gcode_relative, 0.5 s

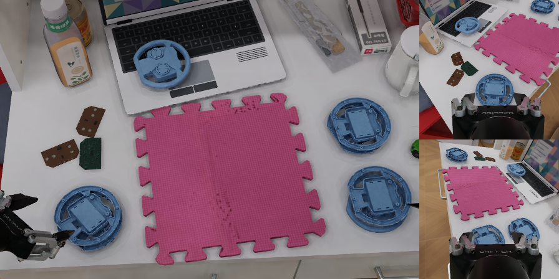R 459 -299 138, 43 58 -69, 89 -38 24, 75. L 481 239 117, 46 -44 -77, -74 -68 -5, 76. Camera 86 59 1007, 48 -6 -87, -13 -99 0

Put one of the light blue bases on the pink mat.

T1 G91 G1 X14.4 Y0.3 Z-36.1 A-6.3 B10.3 C13.3 S74.6
T2 G91 G1 X8.4 Y-7.0 Z-26.8 A2.2 B6.0 C-5.2 S74.9
